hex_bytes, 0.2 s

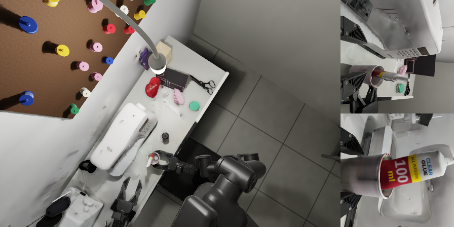R -109 1073 -159, -96 13 25, 25 1 97, 64. L -197 947 -264, 26 40 88, 96 -5 -26, 56. Camera 1154, 0 99 11, 100 0 0

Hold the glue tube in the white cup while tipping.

8137B085680A8077FBCB08008008008008008007C4
